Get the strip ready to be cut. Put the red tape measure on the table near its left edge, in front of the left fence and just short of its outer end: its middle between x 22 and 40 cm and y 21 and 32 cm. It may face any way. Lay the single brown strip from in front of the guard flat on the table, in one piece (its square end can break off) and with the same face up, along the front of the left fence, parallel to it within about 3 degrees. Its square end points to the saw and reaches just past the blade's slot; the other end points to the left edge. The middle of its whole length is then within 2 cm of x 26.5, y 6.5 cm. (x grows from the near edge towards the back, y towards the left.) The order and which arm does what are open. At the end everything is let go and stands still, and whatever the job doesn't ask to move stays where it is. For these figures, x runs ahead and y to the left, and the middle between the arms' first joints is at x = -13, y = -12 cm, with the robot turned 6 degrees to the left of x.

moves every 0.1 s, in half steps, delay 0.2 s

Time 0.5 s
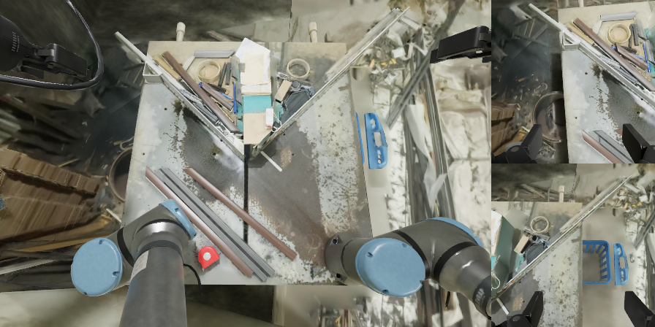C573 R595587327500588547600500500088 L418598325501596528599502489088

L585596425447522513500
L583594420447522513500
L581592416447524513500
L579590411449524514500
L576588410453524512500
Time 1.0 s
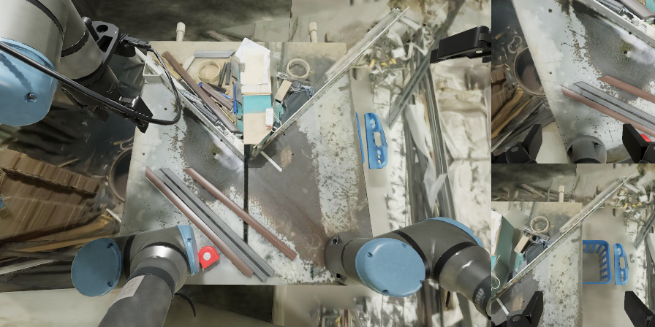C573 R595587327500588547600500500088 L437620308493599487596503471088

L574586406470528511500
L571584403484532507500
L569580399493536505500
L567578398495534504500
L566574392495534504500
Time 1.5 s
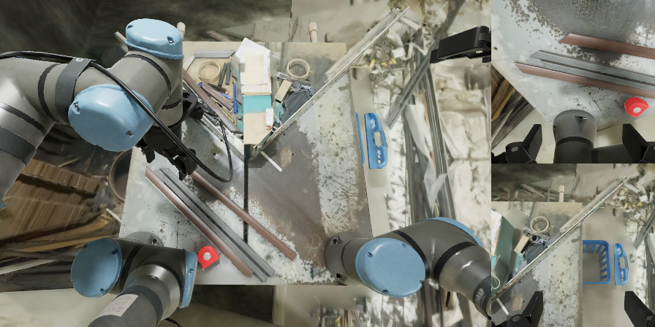C573 R595587327500588547600500500088 L454639287479591465586501450088

L563574389495534504500
L559570386493534505500
L559570386493532505500
L555564391493530505500
L550560399495528504500
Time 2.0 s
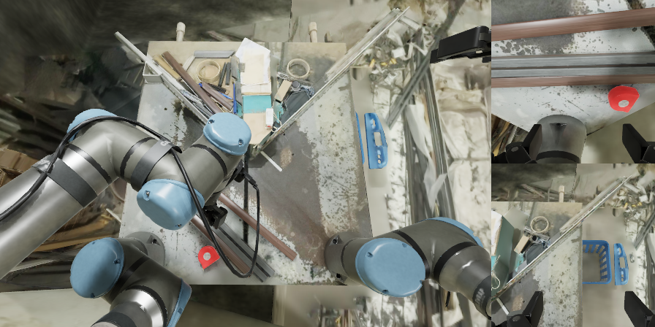C573 R595587327500588547600500500088 L468656262466589469570501428088

L539548420497524503500
L532540433497518503500
L517520464498510501500
L506510484
hold
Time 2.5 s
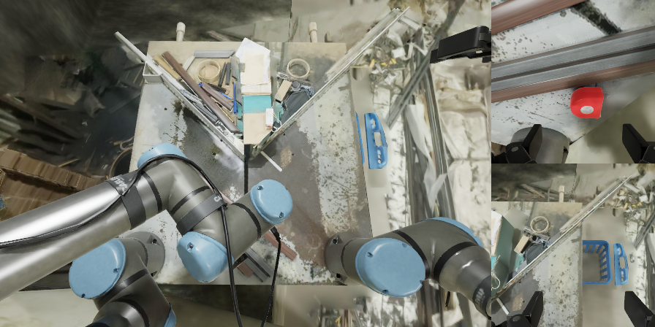C573 R595587327500588547600500500088 L478668243458587473555500416088

hold
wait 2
L490524491
L478548484
L465570476
L464576477
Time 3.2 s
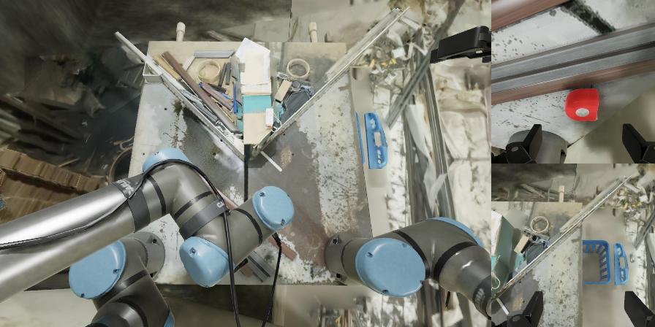C573 R595587327500588547600500500088 L477671241458587473554500416088

L470562481
L478544486
L490520493
L494510496
L500502500500498500460
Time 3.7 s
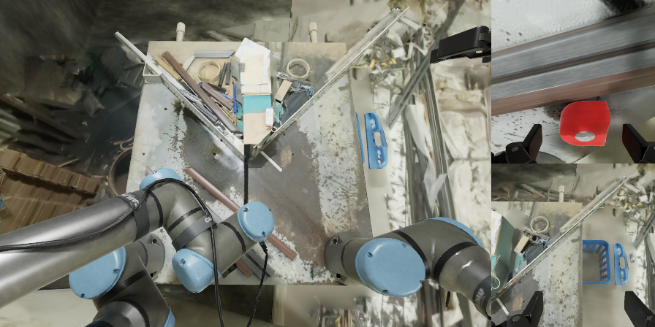C573 R595587327500588547600500500088 L471684237458587473554500416088

L500500500500498500460
L500498500500500500460
L500498500500500500460
L500498500500500500460
L501498502500500500460
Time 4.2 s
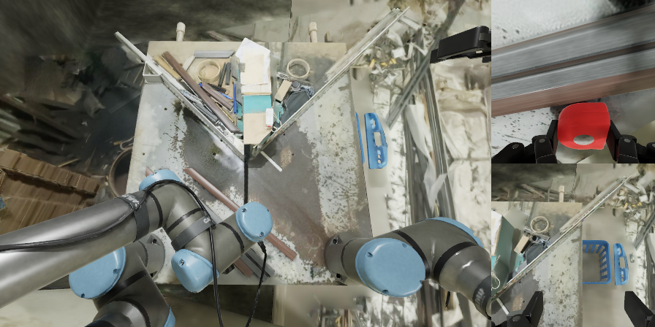C573 R595587327500588547600500500088 L471685236458587473554500416054

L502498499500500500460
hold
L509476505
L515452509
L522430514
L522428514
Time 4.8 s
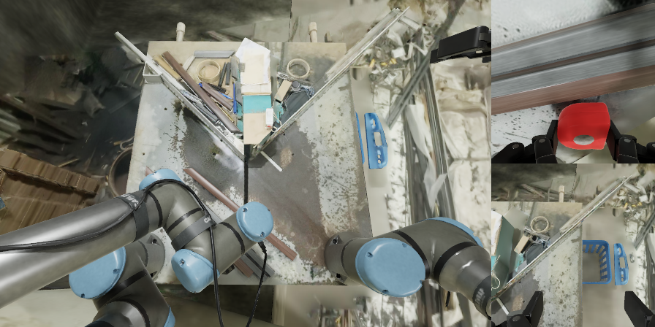C573 R595587327500588547600500500088 L471682237458587473554500416054

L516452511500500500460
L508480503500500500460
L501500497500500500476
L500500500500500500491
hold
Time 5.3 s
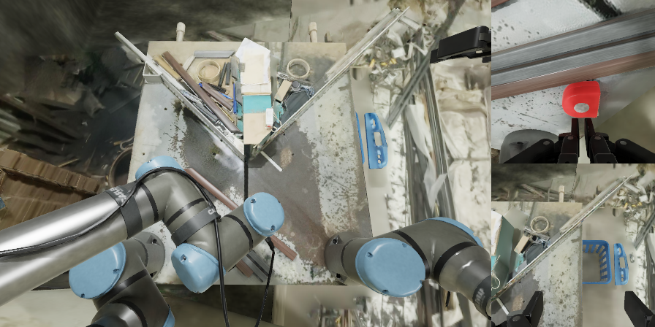C573 R595587327500588547600500500088 L474672239458587473554500416005

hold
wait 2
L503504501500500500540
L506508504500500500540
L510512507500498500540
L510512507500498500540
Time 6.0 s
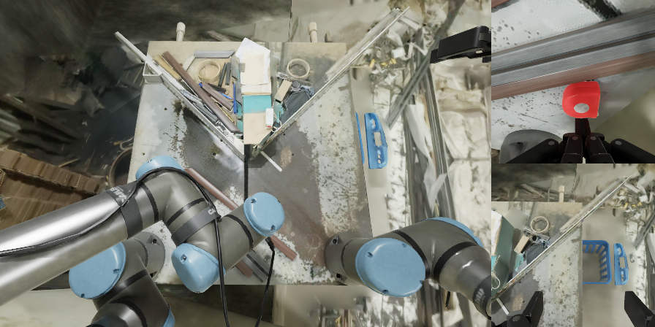C573 R595587327500588547600500500088 L474672239458587473554500416009

L510510507500498500540
L510510507500498500540
L497522499500498500534
L488536492500498500522
L478548486500500500508
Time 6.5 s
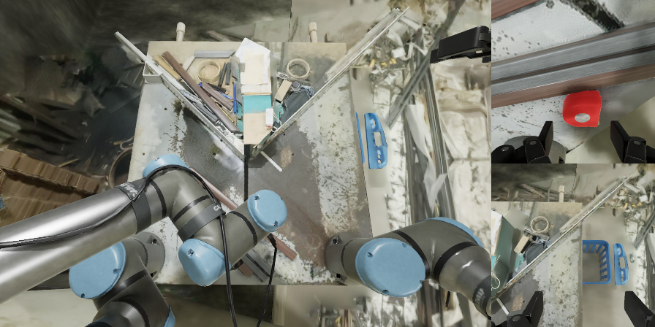C573 R595587327500588547600500500088 L476675240458586472555500417073

L478548486
L482538488
L487528490
L494516496
L497510497
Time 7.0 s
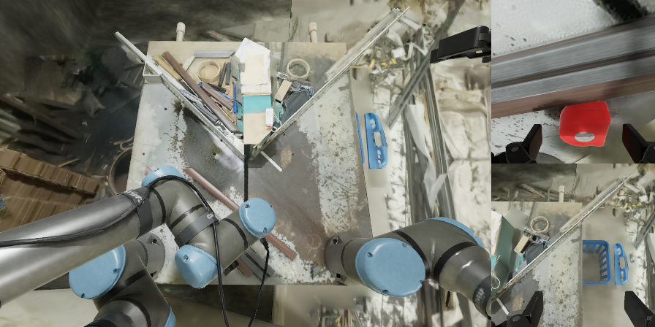C573 R595587327500588547600500500088 L472684238458587472555500417088

L499502498500500500460
L499500498500500500460
L500498500500500500460
L500496500500500500460
L500498500500500500460
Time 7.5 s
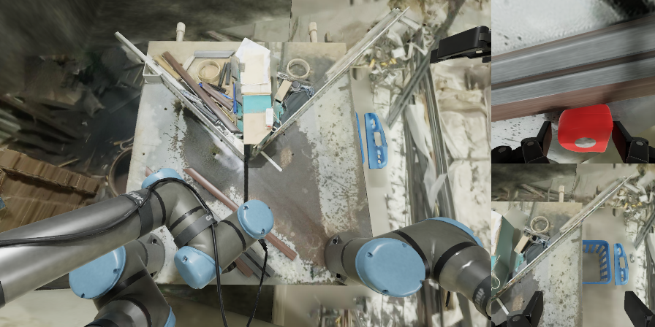C573 R595587327500588547600500500088 L471685237458586472555500417062

L501498502500500500460
L501500502500500500460
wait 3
L509476505
L515452509
L521430513
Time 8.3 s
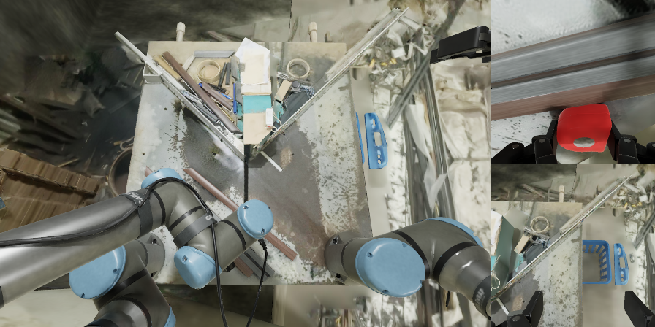C573 R595587327500588547600500500088 L471685237458586472555500417054

L521428513
L515452509
L508480503
hold
hold
